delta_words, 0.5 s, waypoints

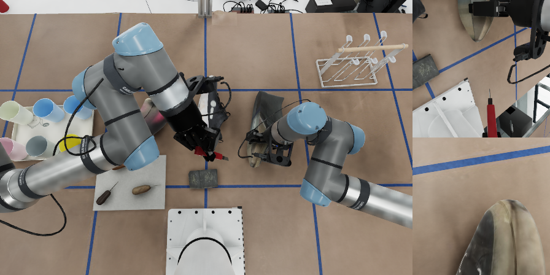R 209 803 201, -12 99 2, -97 -12 20, 88. L 11 558 111, 44 72 -53, 78 -60 -17, 11. Camera 859, 1 96 27, 100 -1 0

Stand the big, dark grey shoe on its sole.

R right 0 tipaway 0 close 41 L right 0 tipaway 0 close 11
